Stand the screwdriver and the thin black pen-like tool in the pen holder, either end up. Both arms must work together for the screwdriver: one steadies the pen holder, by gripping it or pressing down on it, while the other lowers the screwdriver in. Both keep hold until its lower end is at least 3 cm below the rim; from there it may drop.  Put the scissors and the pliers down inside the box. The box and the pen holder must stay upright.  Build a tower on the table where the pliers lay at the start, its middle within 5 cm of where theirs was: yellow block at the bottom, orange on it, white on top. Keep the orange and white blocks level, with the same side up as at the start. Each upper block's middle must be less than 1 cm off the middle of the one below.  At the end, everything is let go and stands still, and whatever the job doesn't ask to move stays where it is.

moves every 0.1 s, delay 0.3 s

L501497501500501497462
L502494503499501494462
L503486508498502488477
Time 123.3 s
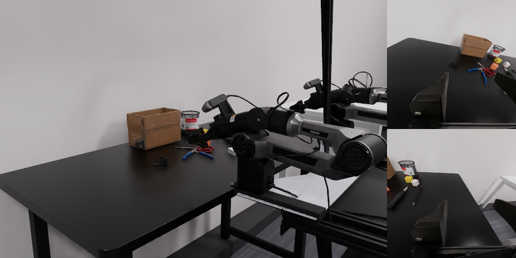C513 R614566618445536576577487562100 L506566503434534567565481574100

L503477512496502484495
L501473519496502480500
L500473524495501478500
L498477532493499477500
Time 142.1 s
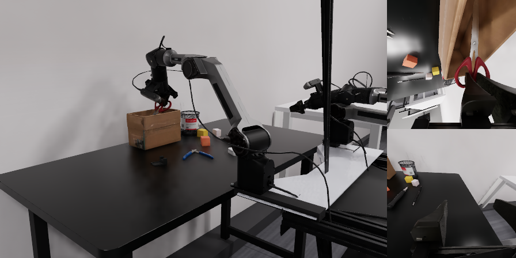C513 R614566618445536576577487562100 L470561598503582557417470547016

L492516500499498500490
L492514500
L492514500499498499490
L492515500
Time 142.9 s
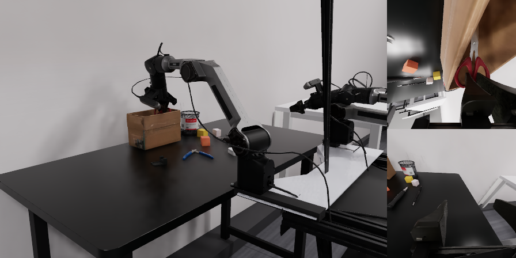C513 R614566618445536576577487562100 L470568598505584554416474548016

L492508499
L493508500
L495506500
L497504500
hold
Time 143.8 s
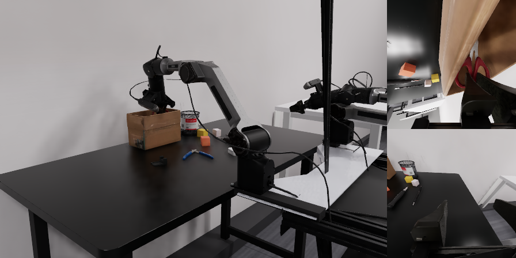C513 R614566618445536576577487562100 L468570598503584554416473547016

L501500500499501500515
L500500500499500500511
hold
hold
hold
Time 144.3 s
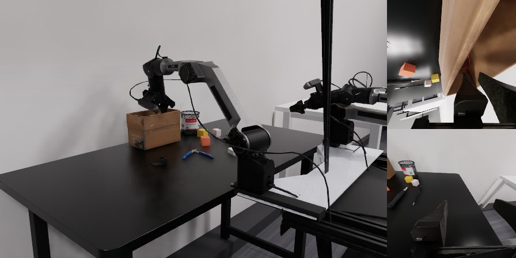C513 R614566618445536576577487562100 L468570598503584554416473547029

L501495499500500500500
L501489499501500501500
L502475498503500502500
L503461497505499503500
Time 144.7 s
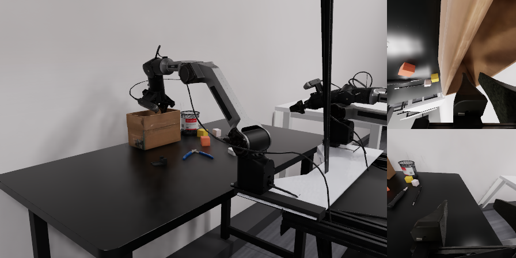C513 R614566618445536576577487562100 L468570598504584555416473547029

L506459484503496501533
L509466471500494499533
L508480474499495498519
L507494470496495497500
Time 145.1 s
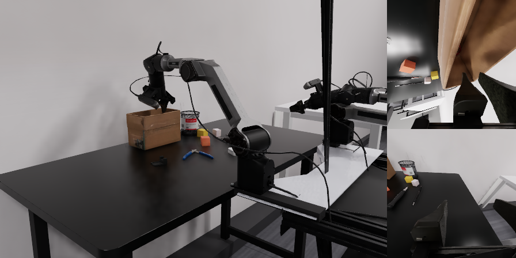C513 R614566618445536576577487562100 L468564598502582557416471546036

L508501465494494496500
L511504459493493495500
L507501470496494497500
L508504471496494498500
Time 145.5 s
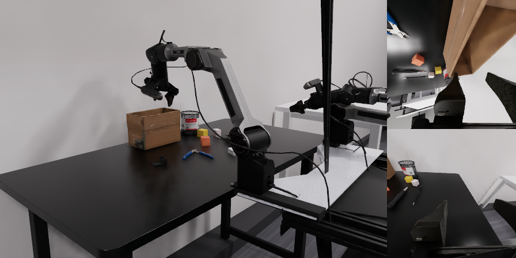C513 R614566618445536576577487562100 L471557589502584554413475542062

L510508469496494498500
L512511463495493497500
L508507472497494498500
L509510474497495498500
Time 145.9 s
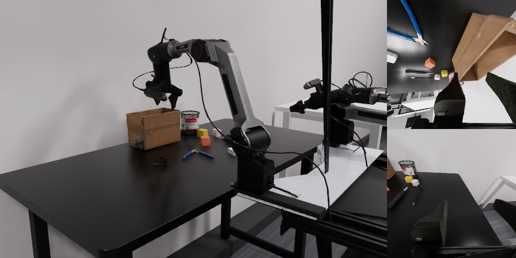C513 R614566618445536576577487562100 L475559577504587548409483539062

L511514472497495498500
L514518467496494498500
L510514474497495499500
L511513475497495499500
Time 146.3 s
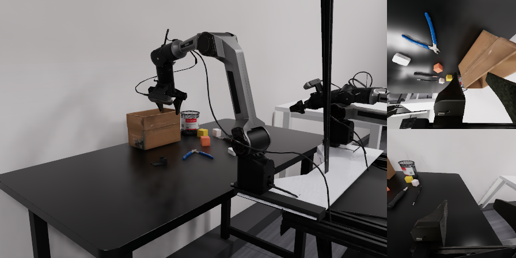C513 R614566618445536576577487562100 L479563567505590543407489535062

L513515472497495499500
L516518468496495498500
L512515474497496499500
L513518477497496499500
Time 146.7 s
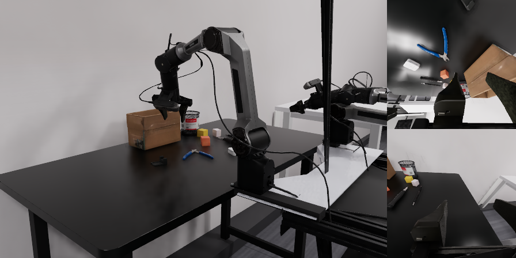C513 R614566618445536576577487562100 L485569556507592539405494530062

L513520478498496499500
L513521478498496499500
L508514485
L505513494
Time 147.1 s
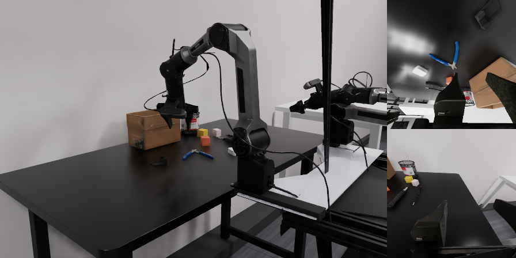C513 R614566618445536576577487562100 L490575547508594534404499527062

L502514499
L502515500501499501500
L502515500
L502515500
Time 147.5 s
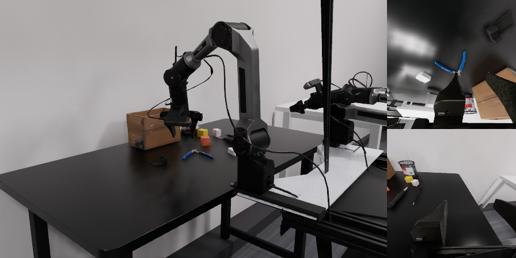C513 R614566618445536576577487562100 L493580543508594533403500524062

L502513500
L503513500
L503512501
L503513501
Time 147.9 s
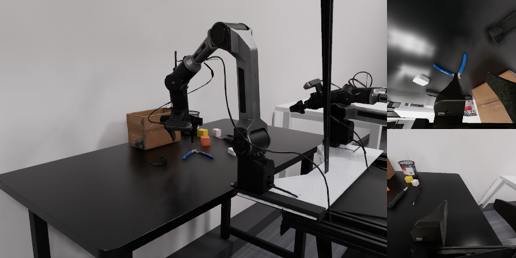C513 R614566618445536576577487562100 L492583543507594534403499523062

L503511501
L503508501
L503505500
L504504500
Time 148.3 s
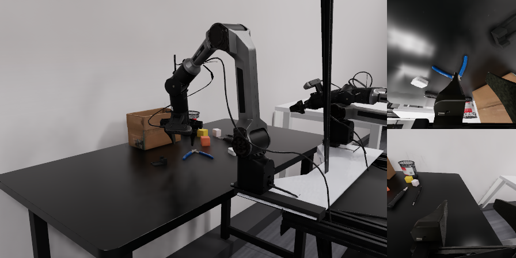C513 R614566618445536576577487562100 L492586543507594534403499523062

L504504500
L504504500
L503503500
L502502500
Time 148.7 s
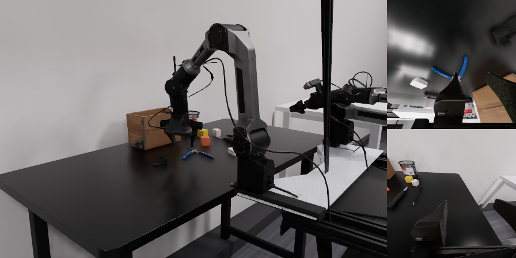C513 R614566618445536576577487562100 L492587543507594534403499523062

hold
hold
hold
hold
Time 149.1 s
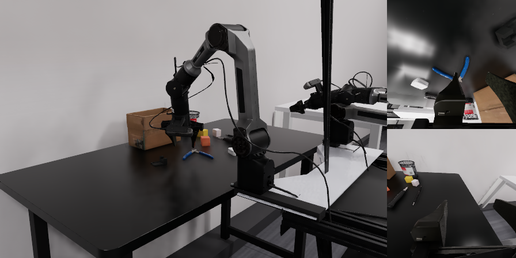C513 R614566618445536576577487562100 L493588543507594534403499523062

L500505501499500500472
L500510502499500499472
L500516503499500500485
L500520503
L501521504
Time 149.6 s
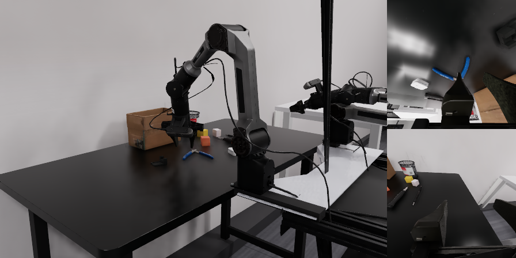C513 R614566618445536576577487562100 L493589543507594533403499523042

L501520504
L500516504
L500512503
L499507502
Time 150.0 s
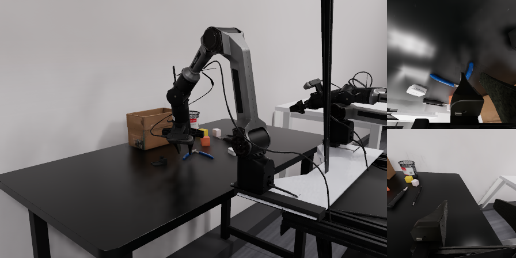C513 R614566618445536576577487562100 L494595544508594532403500524035

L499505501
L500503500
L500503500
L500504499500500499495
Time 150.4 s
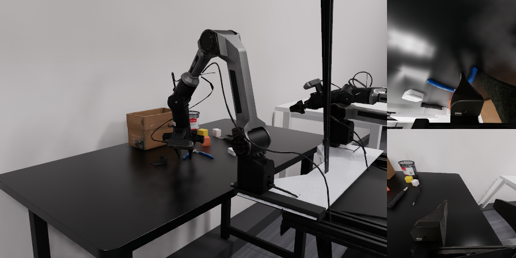C513 R614566618445536576577487562100 L494599545507594533403499524035

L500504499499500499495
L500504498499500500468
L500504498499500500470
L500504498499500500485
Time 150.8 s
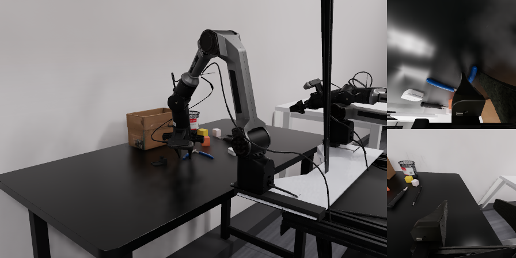C513 R614566618445536576577487562100 L494599546507594534403499524030

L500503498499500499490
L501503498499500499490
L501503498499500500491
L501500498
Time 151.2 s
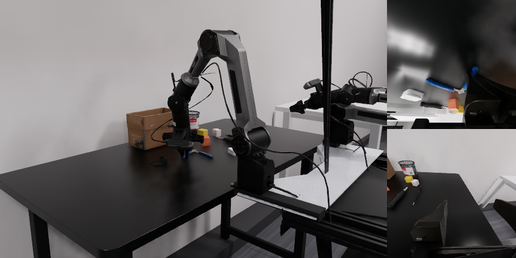C513 R614566618445536576577487562100 L494599546507594534403499523010

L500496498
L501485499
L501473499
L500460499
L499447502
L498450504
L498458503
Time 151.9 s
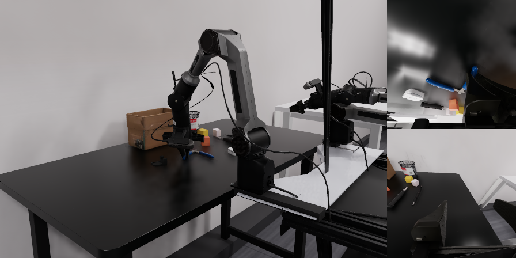C513 R614566618445536576577487562100 L494597545508595531403500523010

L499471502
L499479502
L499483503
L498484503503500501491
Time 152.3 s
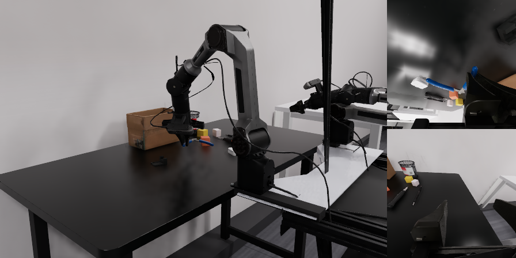C513 R614566618445536576577487562100 L494587545508595531403500524010

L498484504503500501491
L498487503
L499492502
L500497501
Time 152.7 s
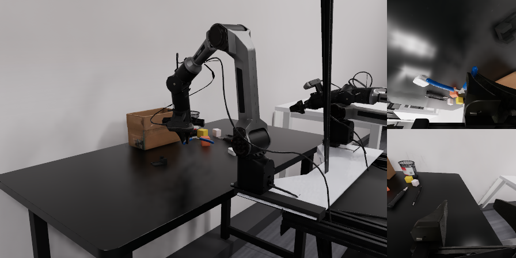C513 R614566618445536576577487562100 L494584545508595531403500524010

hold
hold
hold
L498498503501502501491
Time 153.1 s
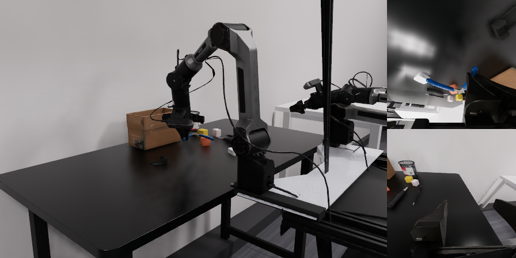C513 R614566618445536576577487562100 L494582546507594532403499524010

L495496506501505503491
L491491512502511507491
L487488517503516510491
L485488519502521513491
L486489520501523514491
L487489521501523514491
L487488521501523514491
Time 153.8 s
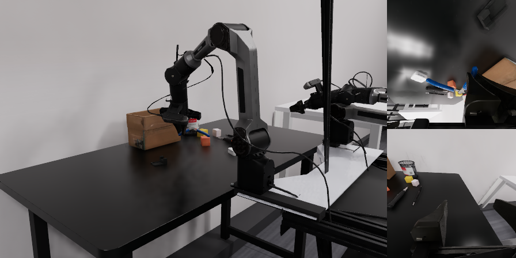C513 R614566618445536576577487562100 L490577550503593536406491533010

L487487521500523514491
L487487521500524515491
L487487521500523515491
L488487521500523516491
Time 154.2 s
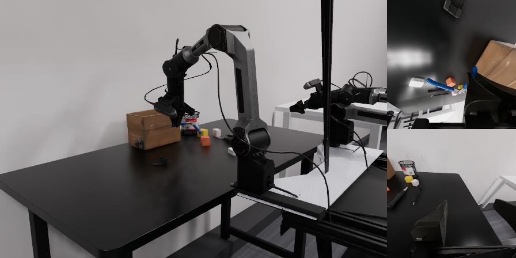C513 R614566618445536576577487562100 L485571557498592540419475553010

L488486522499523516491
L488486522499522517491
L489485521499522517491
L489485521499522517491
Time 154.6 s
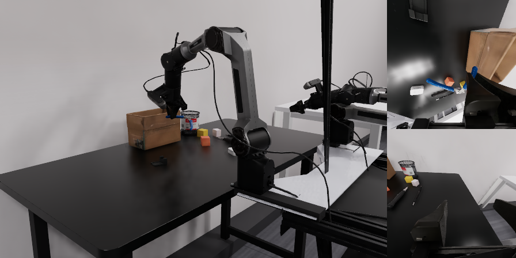C513 R614566618445536576577487562100 L481565564494590543439463570010

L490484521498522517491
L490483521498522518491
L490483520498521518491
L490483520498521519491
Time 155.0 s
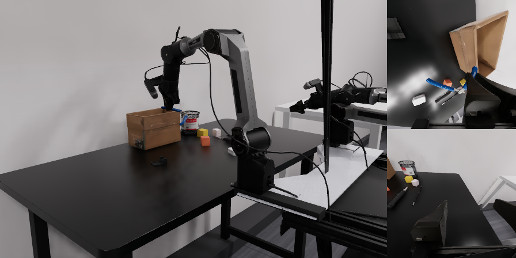C513 R614566618445536576577487562100 L477559571488588546463453580010

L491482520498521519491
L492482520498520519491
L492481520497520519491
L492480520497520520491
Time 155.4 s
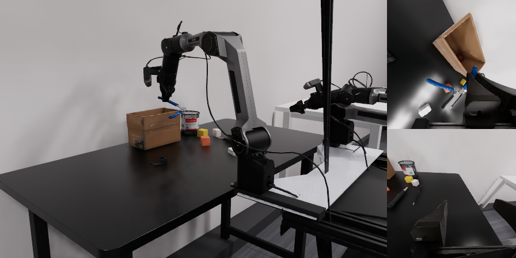C513 R614566618445536576577487562100 L473551579482585550495449586010

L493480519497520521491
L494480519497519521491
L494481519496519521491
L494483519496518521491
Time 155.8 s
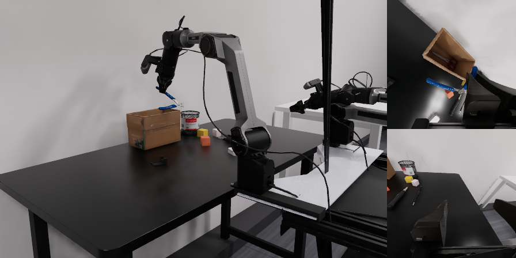C513 R614566618445536576577487562100 L471544584477582553519450585010

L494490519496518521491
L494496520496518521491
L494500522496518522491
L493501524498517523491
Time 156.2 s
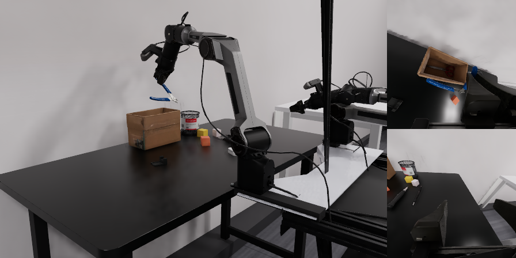C513 R614566618445536576577487562100 L469537589471577556545459579010

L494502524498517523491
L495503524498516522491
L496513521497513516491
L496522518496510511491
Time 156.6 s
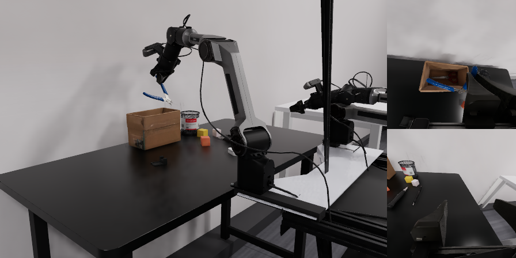C513 R614566618445536576577487562100 L468537594467573559566474570010

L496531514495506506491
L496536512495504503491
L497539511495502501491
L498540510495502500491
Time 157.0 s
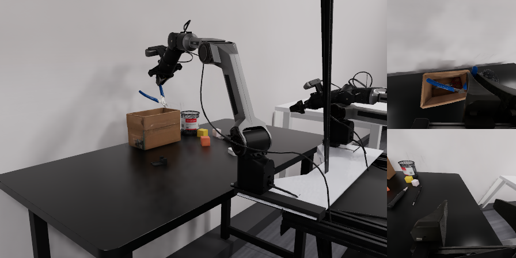C513 R614566618445536576577487562100 L467540599464571561577486562010

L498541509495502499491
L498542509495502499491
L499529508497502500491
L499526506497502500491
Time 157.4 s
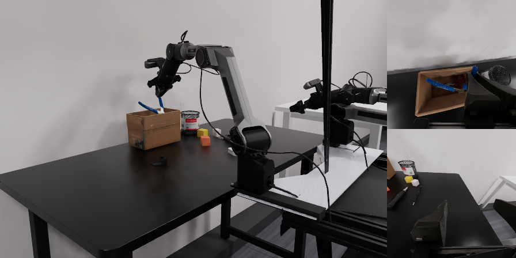C513 R614566618445536576577487562100 L466554601467576556578489562010

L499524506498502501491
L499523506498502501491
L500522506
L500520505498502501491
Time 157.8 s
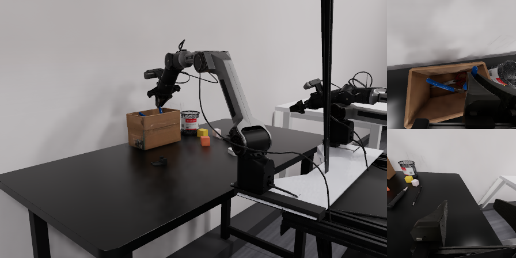C513 R614566618445536576577487562100 L466563601469579552578490562010

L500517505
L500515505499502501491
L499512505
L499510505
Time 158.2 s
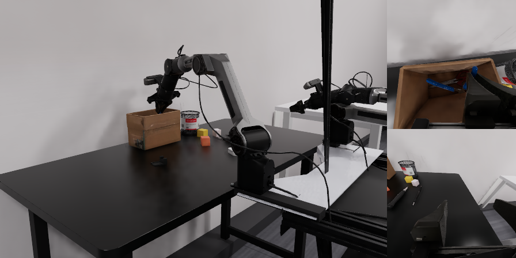C513 R614566618445536576577487562100 L466570601470582549577491562010

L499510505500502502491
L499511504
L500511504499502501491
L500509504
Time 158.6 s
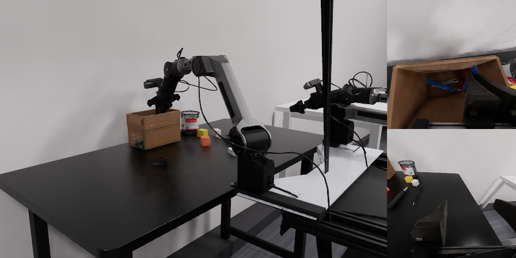C513 R614566618445536576577487562100 L466572601471582549577491563010

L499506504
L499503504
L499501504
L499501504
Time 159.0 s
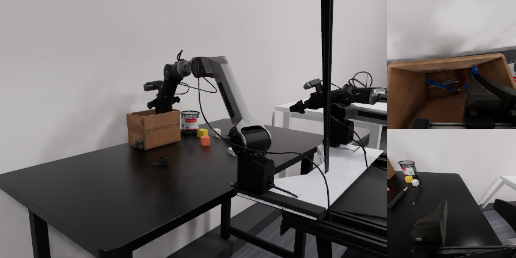C513 R614566618445536576577487562100 L466575601471583547577491563010

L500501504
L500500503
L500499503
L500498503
